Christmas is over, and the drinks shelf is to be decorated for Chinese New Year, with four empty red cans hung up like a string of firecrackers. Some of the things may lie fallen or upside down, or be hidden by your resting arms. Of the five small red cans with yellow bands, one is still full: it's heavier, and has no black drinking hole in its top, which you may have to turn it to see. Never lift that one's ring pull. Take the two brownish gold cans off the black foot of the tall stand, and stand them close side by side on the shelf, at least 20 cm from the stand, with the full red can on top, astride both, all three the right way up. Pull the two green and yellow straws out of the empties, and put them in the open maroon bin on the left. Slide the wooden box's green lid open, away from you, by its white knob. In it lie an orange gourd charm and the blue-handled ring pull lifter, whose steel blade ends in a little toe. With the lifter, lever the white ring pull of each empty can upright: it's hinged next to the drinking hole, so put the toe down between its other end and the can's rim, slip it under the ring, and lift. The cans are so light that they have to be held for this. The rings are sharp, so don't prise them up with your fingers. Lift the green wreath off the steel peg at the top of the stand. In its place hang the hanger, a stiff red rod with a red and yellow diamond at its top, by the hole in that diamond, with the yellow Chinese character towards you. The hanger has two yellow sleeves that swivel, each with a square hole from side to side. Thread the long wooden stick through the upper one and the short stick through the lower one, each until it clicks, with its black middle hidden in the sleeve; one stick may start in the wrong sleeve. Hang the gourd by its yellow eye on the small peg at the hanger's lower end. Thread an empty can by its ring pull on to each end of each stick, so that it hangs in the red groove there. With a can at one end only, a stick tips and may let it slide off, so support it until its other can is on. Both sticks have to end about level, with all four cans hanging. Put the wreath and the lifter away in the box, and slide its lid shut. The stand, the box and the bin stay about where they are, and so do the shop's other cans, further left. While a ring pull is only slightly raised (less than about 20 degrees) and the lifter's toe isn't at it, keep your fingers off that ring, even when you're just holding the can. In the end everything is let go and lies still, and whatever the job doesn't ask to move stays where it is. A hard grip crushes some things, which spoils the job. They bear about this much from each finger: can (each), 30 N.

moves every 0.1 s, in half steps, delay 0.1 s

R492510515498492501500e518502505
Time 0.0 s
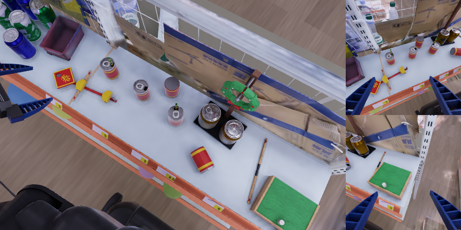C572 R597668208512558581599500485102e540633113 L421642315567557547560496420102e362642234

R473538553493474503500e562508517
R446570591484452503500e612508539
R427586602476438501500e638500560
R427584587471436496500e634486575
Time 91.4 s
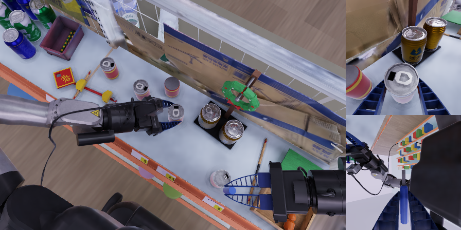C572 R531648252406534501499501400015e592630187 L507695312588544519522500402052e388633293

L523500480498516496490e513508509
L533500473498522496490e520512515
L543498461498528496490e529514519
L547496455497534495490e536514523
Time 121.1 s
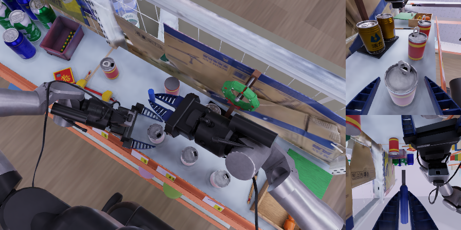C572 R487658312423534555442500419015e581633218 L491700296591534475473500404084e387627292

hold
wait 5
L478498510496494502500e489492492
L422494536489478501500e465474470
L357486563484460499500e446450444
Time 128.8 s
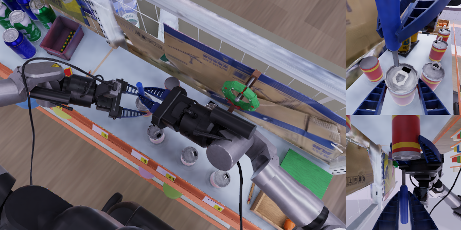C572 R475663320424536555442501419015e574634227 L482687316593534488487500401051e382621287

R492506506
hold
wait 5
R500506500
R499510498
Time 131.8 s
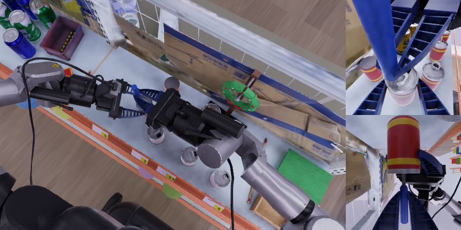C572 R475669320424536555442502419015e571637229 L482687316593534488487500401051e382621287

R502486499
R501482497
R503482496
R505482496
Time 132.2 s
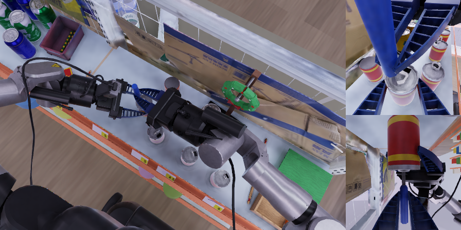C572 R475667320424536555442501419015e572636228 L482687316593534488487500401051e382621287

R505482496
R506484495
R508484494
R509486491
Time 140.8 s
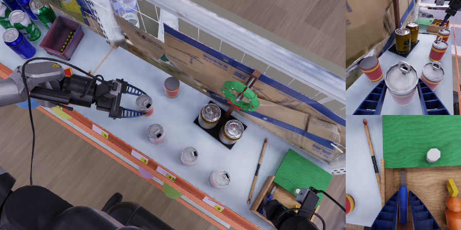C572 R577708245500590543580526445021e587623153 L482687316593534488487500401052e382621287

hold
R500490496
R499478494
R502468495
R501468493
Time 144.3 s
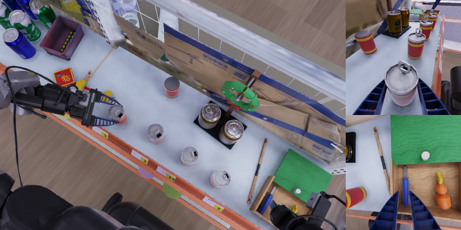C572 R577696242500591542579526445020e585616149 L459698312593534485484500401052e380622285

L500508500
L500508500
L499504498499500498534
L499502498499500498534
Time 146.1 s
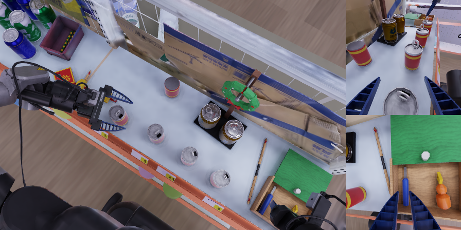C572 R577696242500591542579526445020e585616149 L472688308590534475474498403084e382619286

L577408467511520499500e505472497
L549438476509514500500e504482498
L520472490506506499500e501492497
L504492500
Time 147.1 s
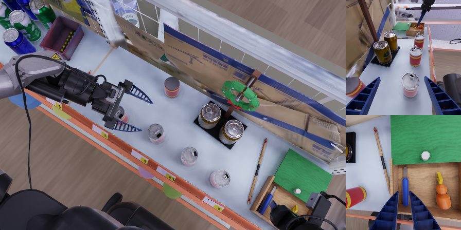C572 R577696242500591542579526445020e585616149 L485677305587537467464501407084e386617289

L602538535499504512500e579536566
L624538535503504516500e601530566
L635530530506506517500e616520561
L631518523510506515500e617508548
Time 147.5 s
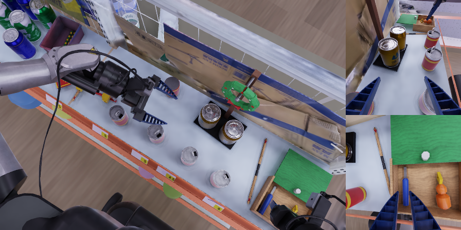C572 R577696242500591542579526445020e585616149 L508685312582546466463497407084e402622300

L610510516511504513500e599498530
L570504506510502506500e562496514
L528502502e525496506
L505502502
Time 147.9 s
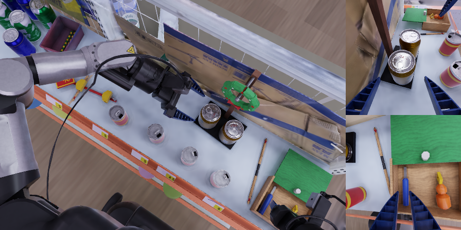C572 R577696242500591542579526445020e585616149 L523687314578553467461500408084e417623305

hold
hold
hold
hold
L509504496500500500511
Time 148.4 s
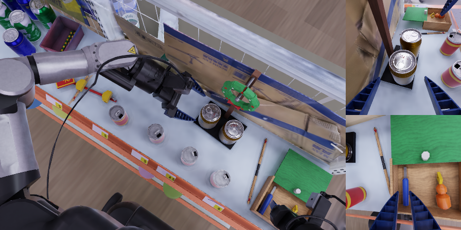C572 R577696242500591542579526445020e585616149 L523687314578553467462500408084e418623305

L518512491500500500511
L523516489500500500506
L522518490
L518514491
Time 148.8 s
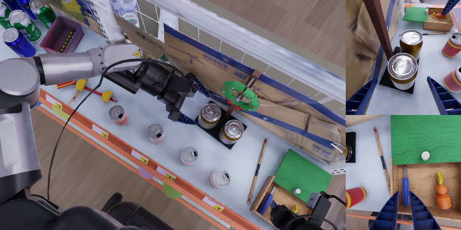C572 R577696242500591542579526445020e585616149 L527689312578553468462501408094e420624306

L516514492
L514514493
L514514493
L513512494
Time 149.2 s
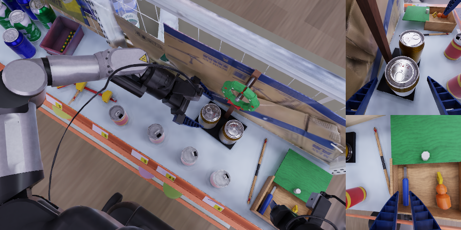C572 R577696242500591542579526445020e585616149 L531691311578553468461501408094e423625306

L511510495
L509510496
L509508496
L509508496
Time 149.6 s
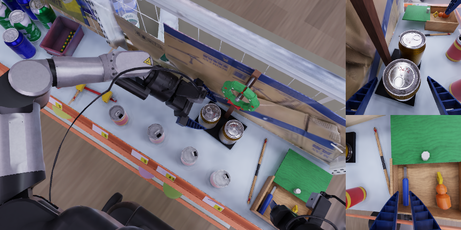C572 R577696242500591542579526445020e585616149 L533693310578553468461501408094e425626306

L507506497
L504504498498500501492
L500504500498500501492
L498502501500500500484
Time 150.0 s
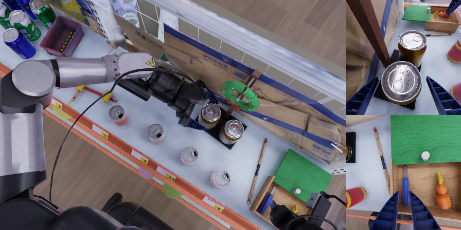C572 R577696242500591542579526445020e585616149 L534693310578553467461500408087e426627306

L500502500500500500484
L500502500500500500484
L500502500500500500484
L500500500500500500484
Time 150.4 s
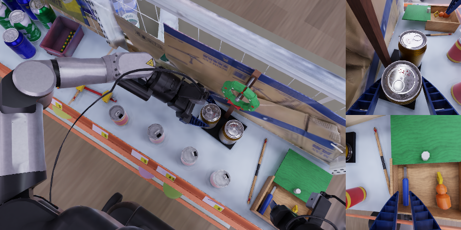C572 R577696242500591542579526445020e585616149 L534694310578553467461500408065e426627306

L500500500500500500484
L500500500500500500492
L500500500500500500492
L500488500500500500492
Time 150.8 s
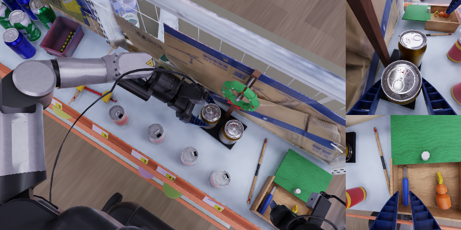C572 R577696242500591542579526445020e585616149 L534694310578553467461500408065e426627306

L500476500
L500466500
L501476502
L500490500
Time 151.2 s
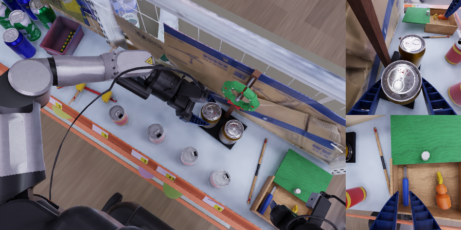C572 R577696242500591542579526445020e585616149 L534690310578553467461500408065e425625306

hold
L500496500
L501496502
L501496502
L501496502
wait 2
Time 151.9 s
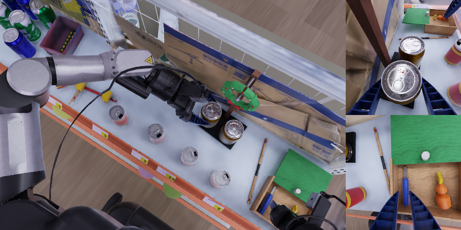C572 R577696242500591542579526445020e585616149 L534689310578553467461500408065e424624306

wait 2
L490492507497498499490e490500498
L465472528496494495490e462498496
L429448555491488491490e428496488
L393430572492486488490e403492478
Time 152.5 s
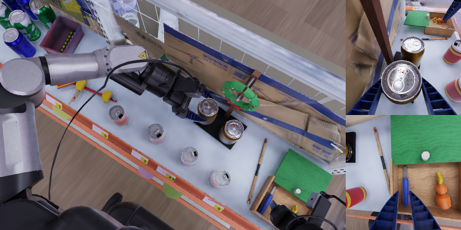C572 R577696242500591542579526445020e585616149 L527684315581550468465498406065e417623304

L369418575494484487490e390486467
L360414568497484488490e392478457
L366420549501488493490e408474453
L391436533503492496490e431476458
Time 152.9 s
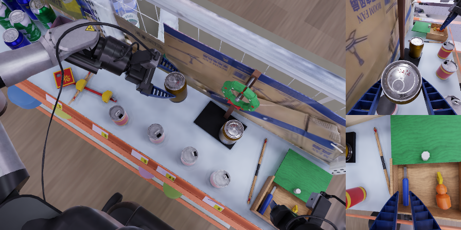C572 R577696242500591542579526445020e585616149 L499667328587543475474498404065e399620298

L433460517504494498490e459484471
L471486505e483492488
L495500498
hold
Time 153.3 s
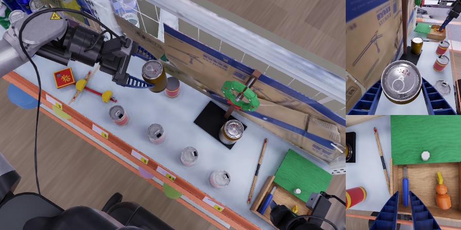C572 R577696242500591542579526445020e585616149 L490662330588543479476500403065e391617294

hold
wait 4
L494514514498494501490e497504499
L471556550499478503490e489512496
L436608584500458509490e480520490
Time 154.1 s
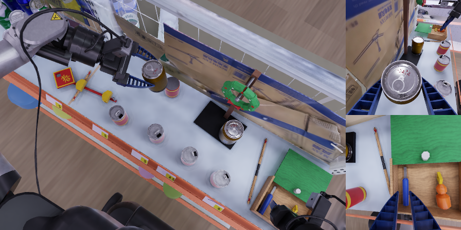C572 R577696242500591542579526445020e585616149 L489665335589542484482500402065e390619293

L402642596497448517490e472522484
L388640581499454521490e475518485
L413598549499468516490e483512488
L457544516497486508490e490504494
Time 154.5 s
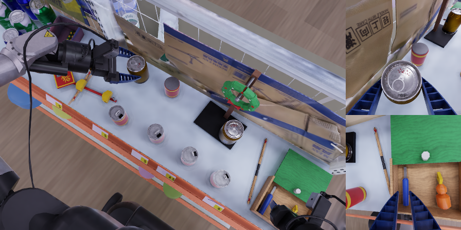C572 R577696242500591542579526445020e585616149 L471691351584552512513500401065e387622291

L491508500
hold
hold
hold
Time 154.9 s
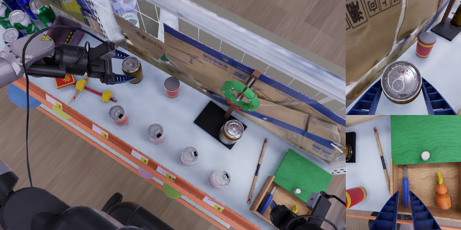C572 R577696242500591542579526445020e585616149 L470692351584553512514500401065e386622291

hold
L500504500
L500508500
L500510500
L500510500
L500510500
L498510501
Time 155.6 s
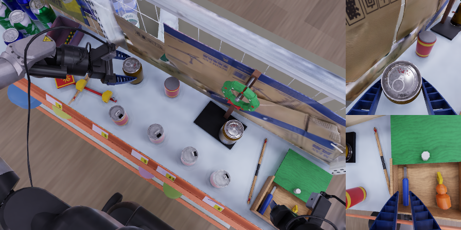C572 R577696242500591542579526445020e585616149 L470693351584553512514500401065e387623291

L498508501
L498508501
L500510500
L500508500
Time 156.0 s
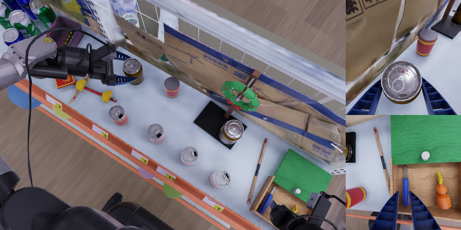C572 R577696242500591542579526445020e585616149 L470695351584553512514500401065e387624291

L500508500
L498508501
L497510499
L497506499500500500520
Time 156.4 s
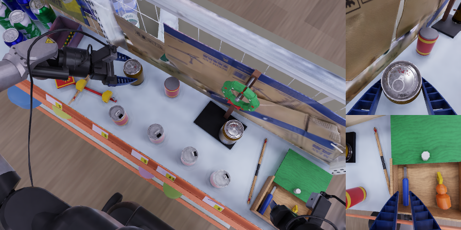C572 R577696242500591542579526445020e585616149 L470696351584553512514500401065e387625292

L498502501500500500520
L498502501500500500514
L499504498
L499504498
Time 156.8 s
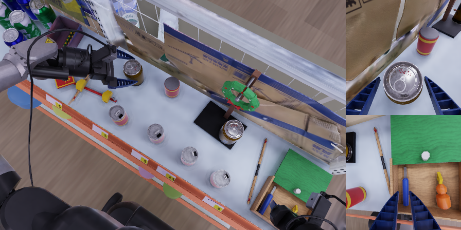C572 R577696242500591542579526445020e585616149 L470696352584553512514500401084e387625292

L499504498
L499504498
L499504498
hold
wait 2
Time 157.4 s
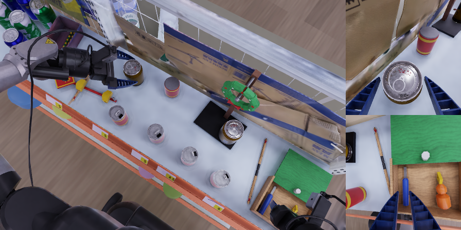C572 R577696242500591542579526445020e585616149 L470696351584553512514500401084e387624291

hold
L503488501504498498500e496494495
L508456503510496493500e487478486
L512414503520494486500e476460474
L518386500528494484500e468446462
L516378488529492486500e467438451
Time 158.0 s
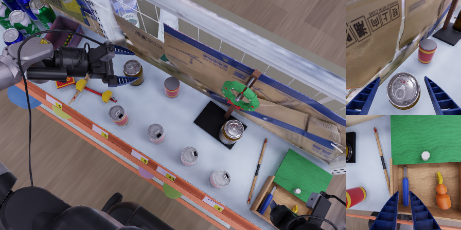C572 R577696242500591542579526445020e585616149 L473682352587544521518511402084e383618286

L513384476526490490500e468432444
L509400464522490496500e474434442
L505424460519492502500e482440444
L503452461512494506500e489454454
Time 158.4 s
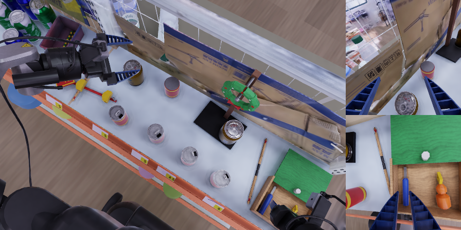C572 R577696242500591542579526445020e585616149 L475662346587536534525527407084e378607277

L500476473504496505500e494472470
L500488487e498488487
L499494498
hold
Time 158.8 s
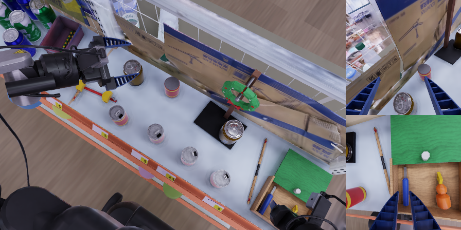C572 R577696242500591542579526445020e585616149 L475659342586537536526529408084e377602272

hold
hold
L504502500e499504503
L517514498496500500500e502512513
L536532491488498499500e506524526
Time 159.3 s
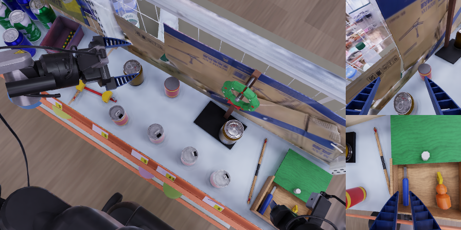C572 R577696242500591542579526445020e585616149 L476661342585538536527528408084e377604274

L555546485484498499500e512536539
L574556473479500499500e519546549
L589560463479500502500e528552558
L601560451479500503500e540554563
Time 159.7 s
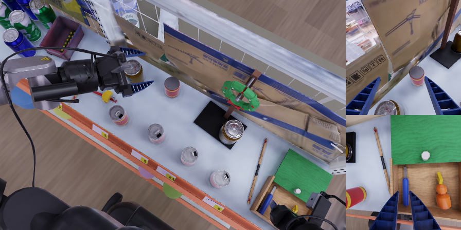C572 R577696242500591542579526445020e585616149 L489672338584543533529515406084e382612283

L610556438479502503500e551556564
L614552429481502502500e565554566
L615544422484502503500e577550563
L613532412489504505500e586544558
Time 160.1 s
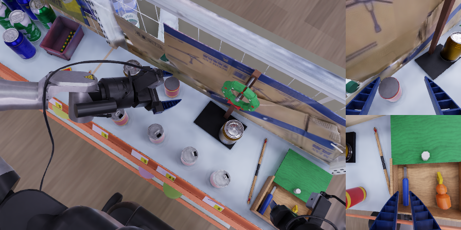C572 R577696242500591542579526445020e585616149 L510684325582550527530503405084e394622295

L607522408491504504500e593536550
L595512407495504503500e595528540
L583504411e594522532
L571498417e589516523
